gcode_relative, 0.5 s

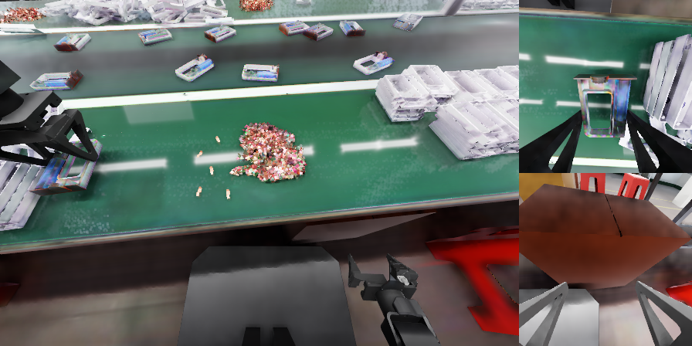R 243 -284 -255, 86 -9 -51, -2 -99 15, 99. L 376 338 43, -6 -3 -100, -16 99 -2, 63. Base. Camera 219 25 265, 50 0 -87, 0 -100 0

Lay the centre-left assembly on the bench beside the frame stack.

T2 G91 G1 X-0.9 Y-0.3 Z-14.3 A0.4 B0.0 C-1.2 S46.7
